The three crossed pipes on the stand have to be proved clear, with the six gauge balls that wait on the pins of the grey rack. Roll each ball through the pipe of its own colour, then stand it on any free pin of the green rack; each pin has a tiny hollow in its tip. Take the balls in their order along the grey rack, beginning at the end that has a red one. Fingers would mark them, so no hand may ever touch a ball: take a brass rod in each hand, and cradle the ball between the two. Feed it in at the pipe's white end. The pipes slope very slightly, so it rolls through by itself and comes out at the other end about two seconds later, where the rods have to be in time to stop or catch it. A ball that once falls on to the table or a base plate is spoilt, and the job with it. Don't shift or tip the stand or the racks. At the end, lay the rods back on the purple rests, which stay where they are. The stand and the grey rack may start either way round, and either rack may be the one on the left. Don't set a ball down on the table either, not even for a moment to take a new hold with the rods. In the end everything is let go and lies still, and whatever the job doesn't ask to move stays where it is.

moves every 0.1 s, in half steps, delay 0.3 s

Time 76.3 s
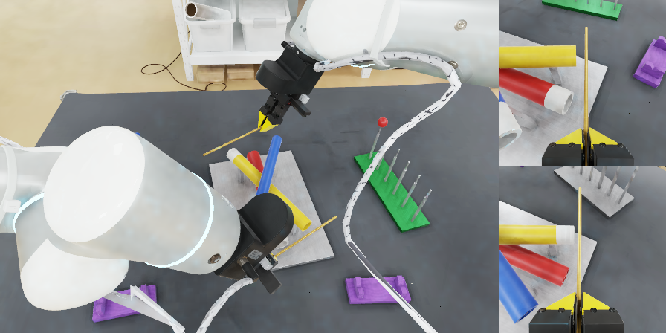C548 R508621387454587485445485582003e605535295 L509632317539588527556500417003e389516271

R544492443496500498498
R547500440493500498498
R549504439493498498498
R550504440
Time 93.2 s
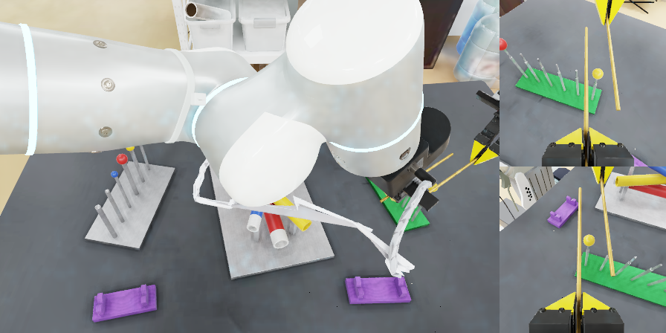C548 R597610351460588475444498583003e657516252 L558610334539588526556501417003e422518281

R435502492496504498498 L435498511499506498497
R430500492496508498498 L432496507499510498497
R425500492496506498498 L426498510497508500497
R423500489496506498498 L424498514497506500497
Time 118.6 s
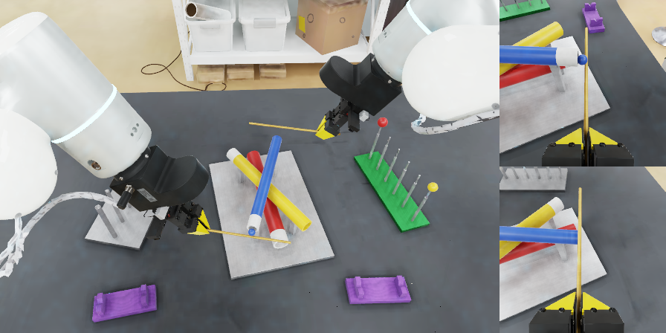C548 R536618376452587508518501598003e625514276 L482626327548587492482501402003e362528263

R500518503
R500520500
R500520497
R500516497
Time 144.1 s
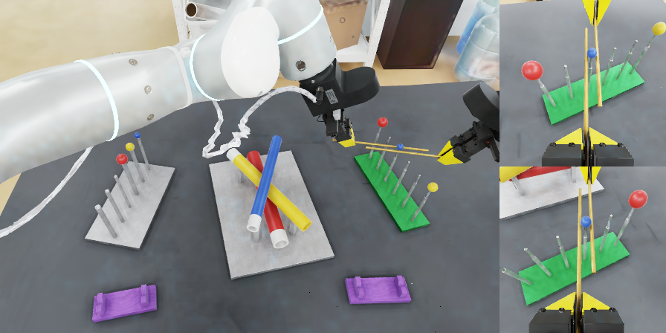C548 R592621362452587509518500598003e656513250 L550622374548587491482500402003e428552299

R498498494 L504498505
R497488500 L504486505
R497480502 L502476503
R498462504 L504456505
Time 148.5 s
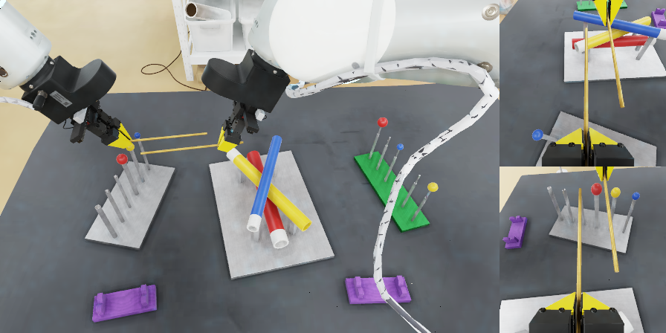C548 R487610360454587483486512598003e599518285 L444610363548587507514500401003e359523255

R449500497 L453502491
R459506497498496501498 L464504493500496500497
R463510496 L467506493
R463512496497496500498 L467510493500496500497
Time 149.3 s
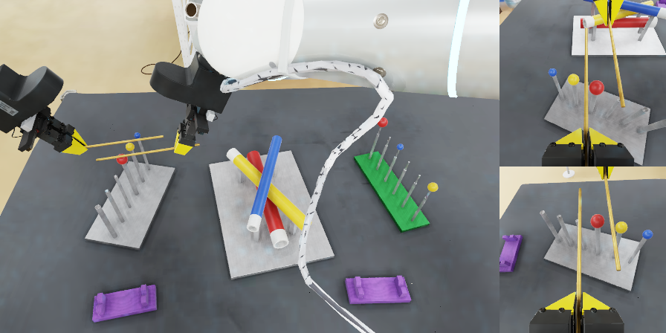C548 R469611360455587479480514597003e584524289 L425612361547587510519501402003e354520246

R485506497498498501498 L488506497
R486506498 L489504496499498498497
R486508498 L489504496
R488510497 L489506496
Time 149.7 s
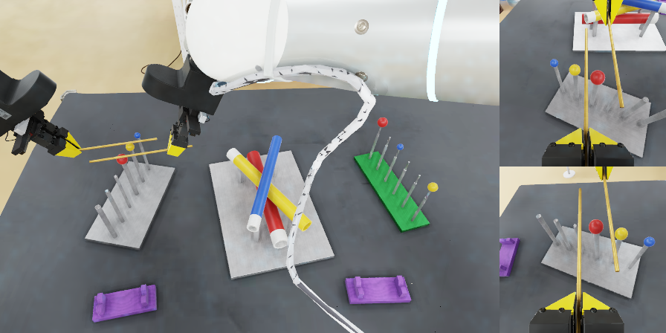C548 R466612360455587478480514597003e581526289 L422613361547588510520501402003e354520245

R492508496 L492504496
R495506497 L496502498
R496502498
R496502498
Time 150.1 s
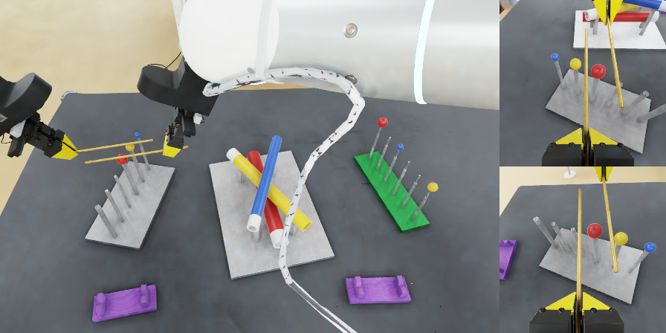C548 R464613360455587478479514597003e580527290 L420614360548587510521500402003e353520244

R498502497
R498502497
hold
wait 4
R502508499 L500504500
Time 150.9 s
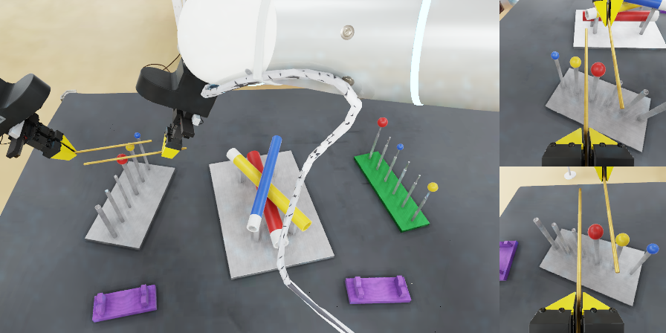C548 R463614360455586478479514597003e580527290 L420614360548587510521500402003e353521244

R504514499 L500508500497500500497
R504524499 L503520498
R504532499 L503530498
R503536500 L502536496
R503538500 L503538495
R502526503 L503530498
R502516503 L503520498
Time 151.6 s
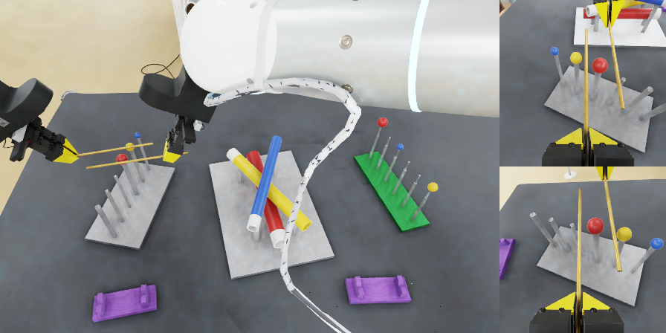C548 R464617360454586477479514597003e580528291 L420617360548587510521499402003e353521245

R501506507 L502510496
R499502511 L501504494
R500500513 L501502492
R500500513 L500500490
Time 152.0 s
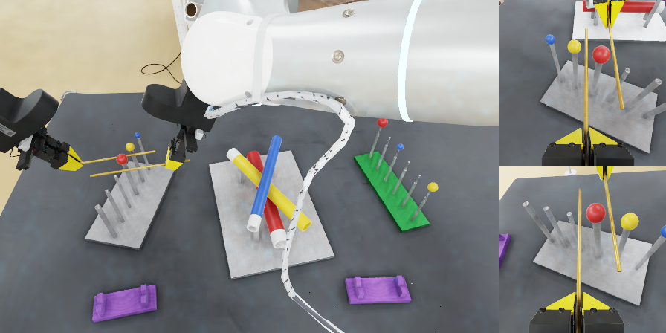C548 R464622360455586477479515597003e579530292 L420621360548587509521499402003e353523246

R500500510 L499500493
R501500507 L499500496
R500496503 L500496500
R498490501 L501492502
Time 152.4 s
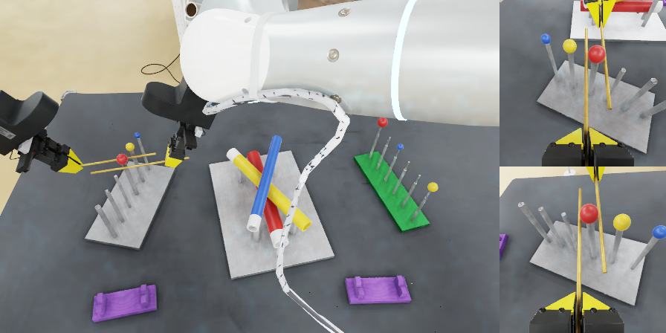C548 R463622361455586477479515597003e578531292 L420622359548587509521499402003e352523246

R498486501 L502488503
R497482502 L501482504
R498476504 L501476504
R499472506 L501474504
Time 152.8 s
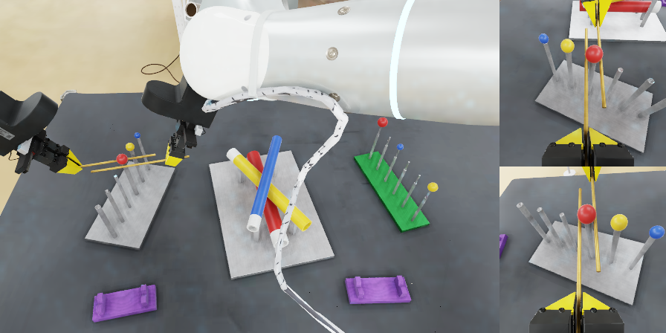C548 R463621362455586477479515597003e578531292 L420621358548587509521498402003e352522245

R499466506 L501470504
R498464504 L501466504
R498462504 L499464506
R500462503 L501464507
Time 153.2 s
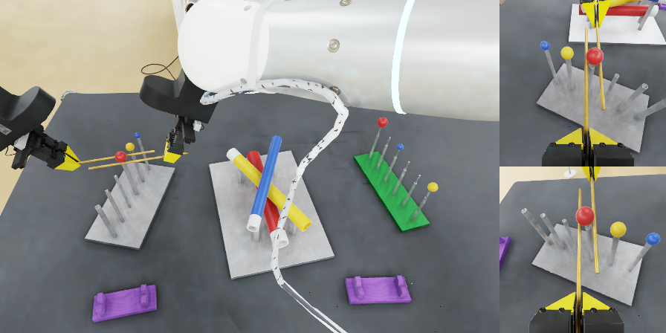C548 R463618362455586477479515597003e578531292 L421618358548587508521498402003e353521244

R500466503 L499470506
R498472501 L501474504
R497480500 L501482502
R499488498 L504486502
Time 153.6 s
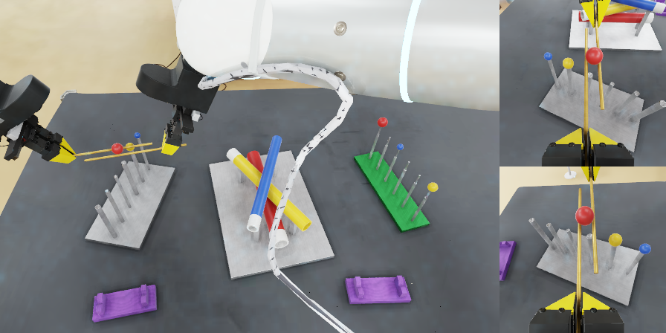C548 R463613362455586477479515597003e578529291 L420613358548587508521498402003e353519243

R500492500 L501492502
R501496502 L500498500
hold
hold
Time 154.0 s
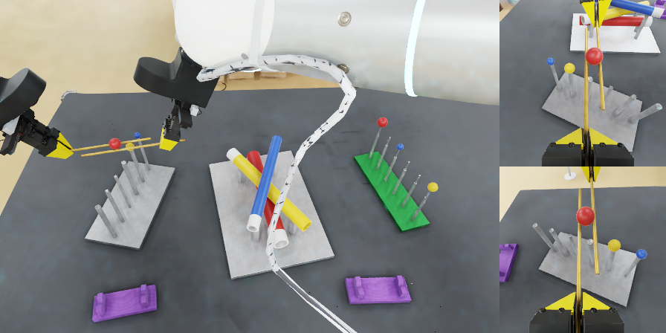C548 R463610362455586477479515597003e578528290 L420610358548587509521498402003e353519242

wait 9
R504500499 L504498499
R508500497 L509496498
R513502495 L513496495
R518504494 L518498491
R527504489 L524500486
R533504487 L529500482
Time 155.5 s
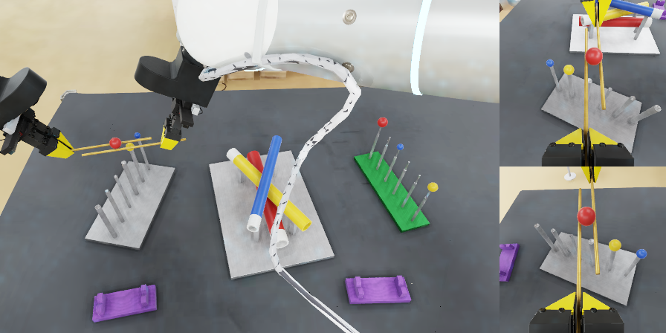C548 R464610361455586477479514597003e580527290 L421610358548587509521498402003e354518241

R540504484 L536500477
R544504478 L541498475
R550504476 L547498473
R553504474 L551500470
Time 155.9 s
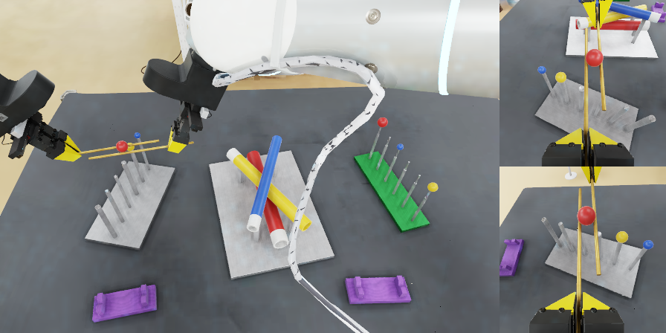C548 R468610359455586478479514597003e584524289 L426610355548587509522499402003e354518241

R553504474 L551500470
R553504474 L551500470
R553504474 L552500472
R554504475 L553500471
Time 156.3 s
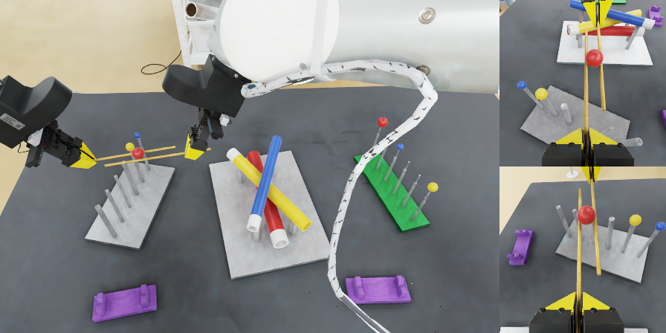C548 R476610355455586478479514597003e592520286 L434610351548587509522499402003e355516240

R554504475 L554502468
R554504475 L554502468
R554504475 L555502470
R554504475 L553502471
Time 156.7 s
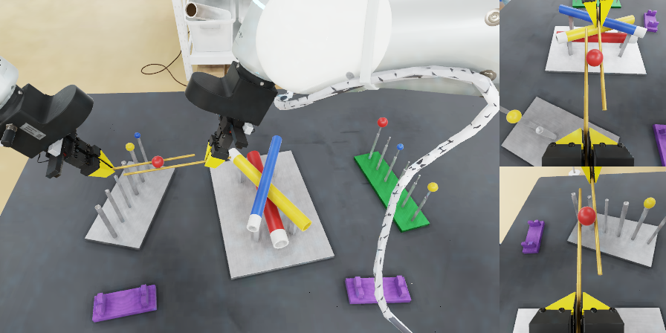C548 R485610350455586478479514597003e601516283 L443610346548587510522499403003e355516240

R553504476 L553502471
R551504475 L552502469
R551504475 L552500469
R553504474 L553500471
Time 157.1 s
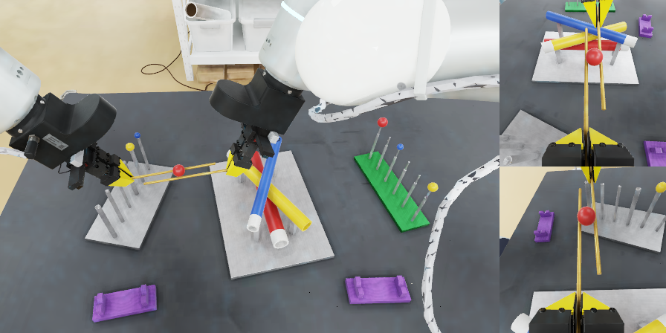C548 R495610345455586478479514597003e610513279 L452610341548587510522499403003e356515241

R554504475 L553502471
R554502475 L555502470
R553502476 L554502468
R551502475 L552502469
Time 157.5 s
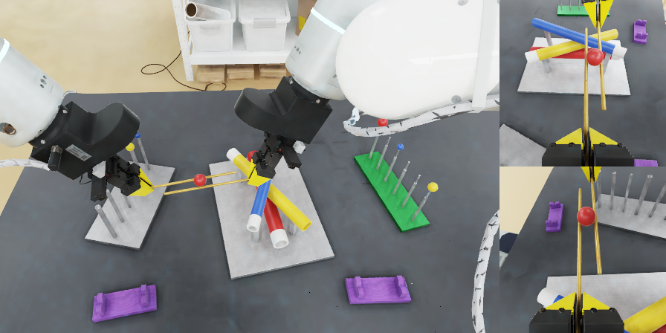C548 R504610340455586477479514597003e618510275 L461610336548587510522499403003e358515242

R551504475 L551504470
R551504475 L551504470
R551506475 L552506469
R553506474 L551508468
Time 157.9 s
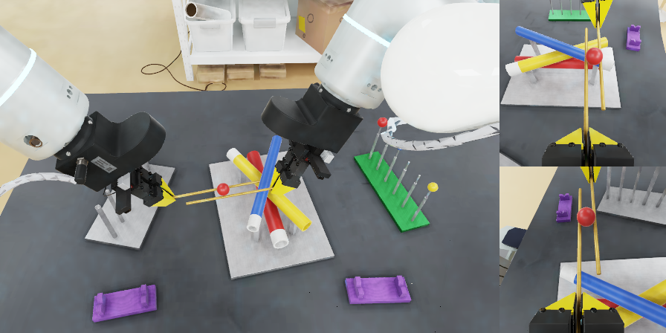C548 R513610335455586477479514597003e626509270 L470610331548587510522499403003e359514245

R553514474 L551514468
R553520474 L551520468
R552532472 L549532469
R550540473 L547540469
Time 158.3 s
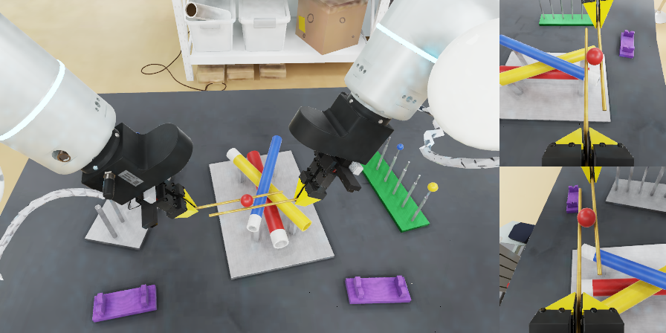C548 R522610330455586478479514597003e633508265 L480610326548587510522499403003e362515248

R544550475 L540550474
R541556478 L537554479
R532562480 L528560483
R526566482 L520564487
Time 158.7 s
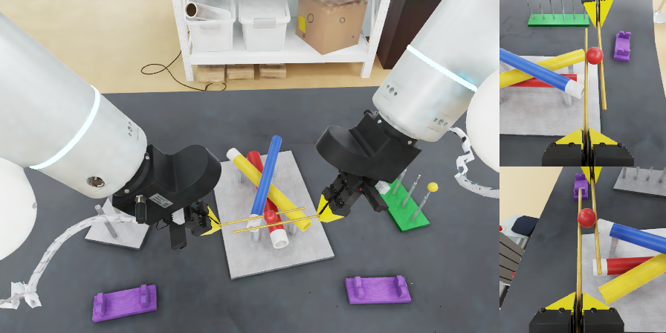C548 R531616325455586478479513597003e639508261 L488616321548587510522499402003e365516255

R519566485 L512564493
R513562487 L506560495
R508544491 L502542499
R505536493 L500534500
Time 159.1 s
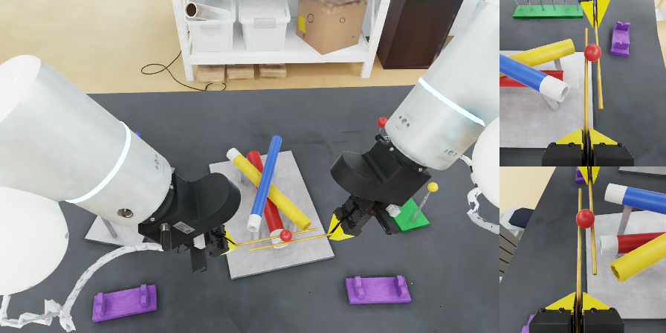C548 R536626323454586479479513597003e641510261 L493626318548587510521499402003e368520263

R502532499 L501530504
R503532498 L500530503
R503528498 L498526501
R503522498 L498522501
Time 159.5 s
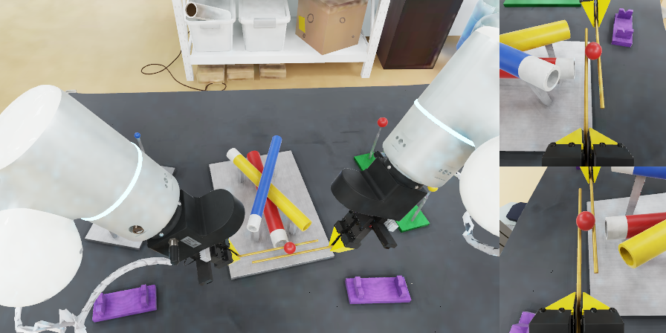C548 R537633322454586478479514597003e640512264 L494633318548587509521499402003e370524267

R500520497 L498518501
R500518497 L500516503
R500518497 L498516504
R502514499 L498514504
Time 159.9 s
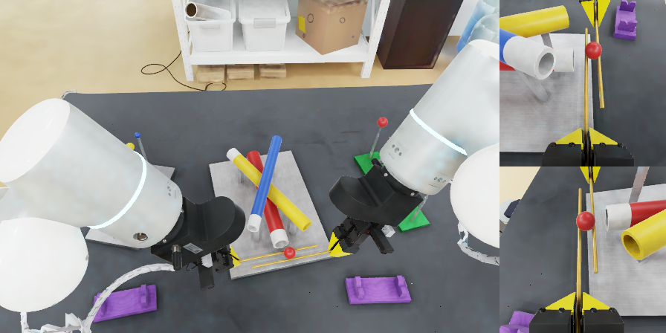C548 R537637322455586478479514597003e639513267 L494637318548587509521499402003e371526270

R503510500 L498510501
R502508503 L498508501
R501506502 L498506501
R500504500 L498504501
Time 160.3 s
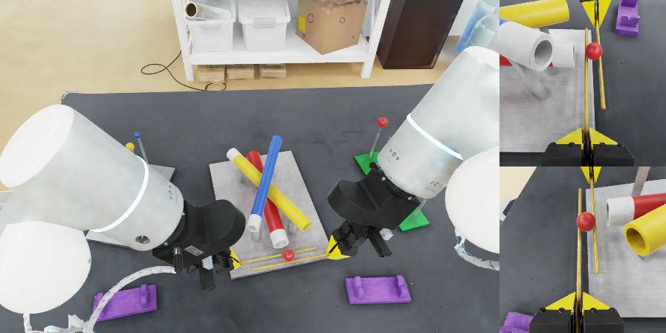C548 R537639322455586478479514597003e638513268 L494639318548587509521499402003e371527271

hold
hold
hold
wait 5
R497500500
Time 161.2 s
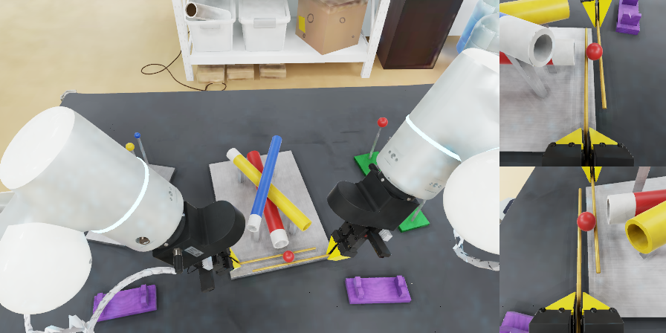C548 R537640322455586477479514597003e638514268 L494640318548587509521499402003e371528271

R496500498 L496500498
R493500498 L493500498
R492498499 L490500497
R490498497 L492498496
R490494500 L495498497
R491492502 L496498495
R492488503 L499498496
R494488505
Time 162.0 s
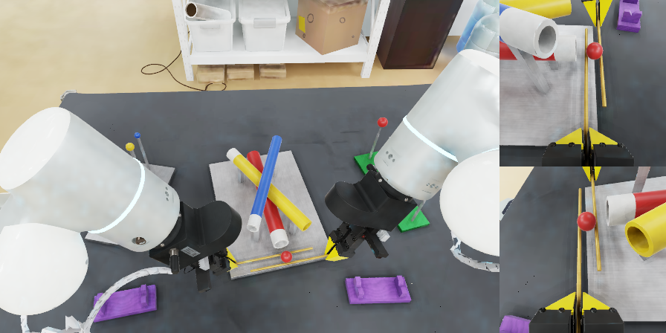C548 R536640322455586477480515597003e637514269 L493640318548587509521499402003e371528271

R495486507
R495486507
R495488504
R495488504
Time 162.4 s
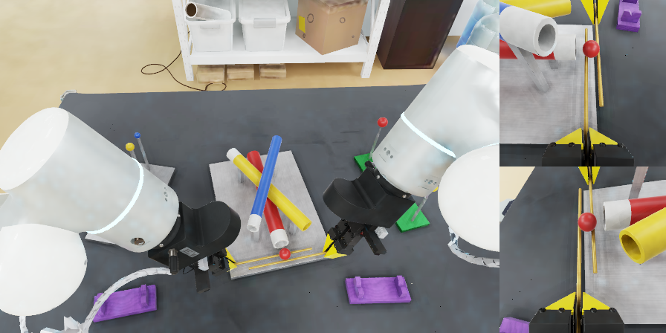C548 R535639323455586477479515597003e637514269 L492640318548587509521499402003e370528270

R495474504
R495458507
R495434509
R493420511
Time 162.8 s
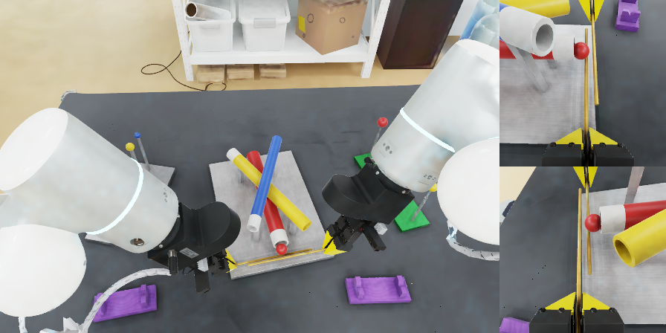C548 R535638324455586477479515597003e637513268 L492640318548587509521499402003e370527270

R493426511
R490430523
R491434530504500502498
R488452553507500502498
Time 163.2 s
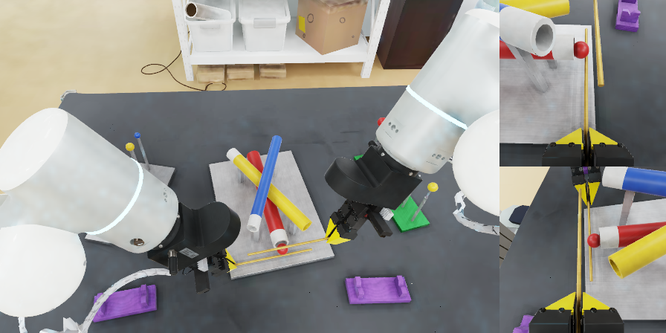C548 R535627324456587476479516597003e639511264 L492640318548587509521499402003e370527270

R485472562505500503498
R483492566504500502498
R483500569
R484502571504500502498
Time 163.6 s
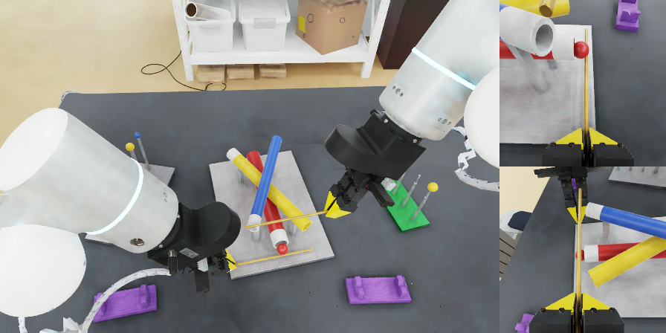C548 R534618331455587479479513597003e639510263 L492640318548587509521499402003e370527270

R485500575
R487500574504500502498
R485500575506502501498
R486500572
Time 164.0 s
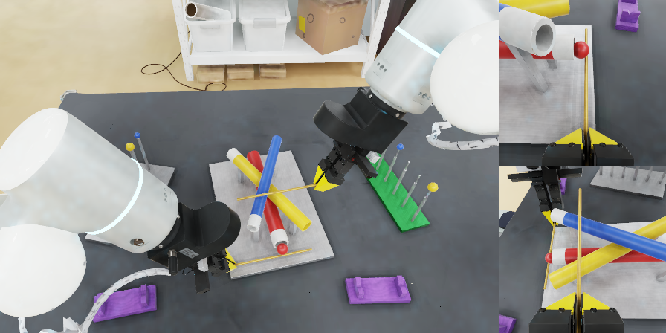C548 R531617345454587481478510597003e633512269 L492640318548587509521499402003e370527270

R484500571504500502498
R484500574
R486500572504500502498
R483498572506500501498
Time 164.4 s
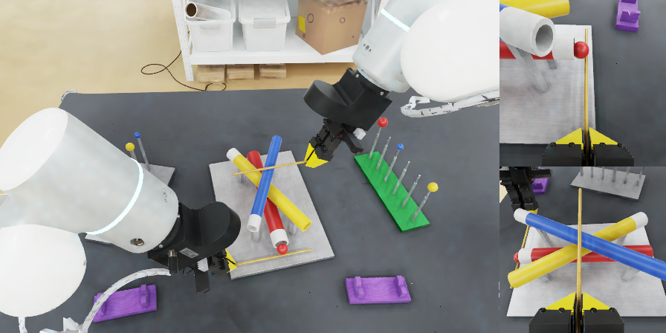C548 R528617358454587484478507597003e627515276 L492640318548587509521499402003e370527270

R483498572
R483500572504500502498
R484500574505502503498
R487508561
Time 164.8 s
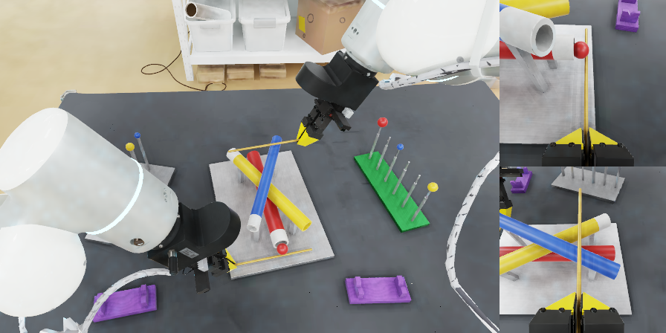C548 R526617372453587486478504597003e621520282 L492640318548587509521499402003e370527270

R485516550503500500498
R489536531
R492550516
R499562506
